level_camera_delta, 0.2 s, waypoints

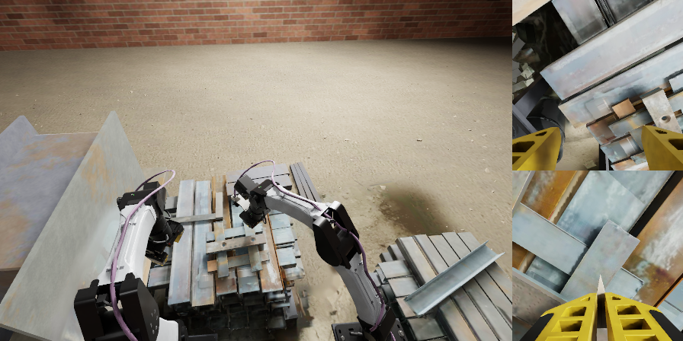R -24 789 497, -19 96 19, 69 0 72, 5. L -271 685 334, 1 100 0, 33 0 94, 59. Camera 858, -1 71 70, 100 1 0

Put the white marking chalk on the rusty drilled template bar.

R465474456503454506495 L500500500500501500501
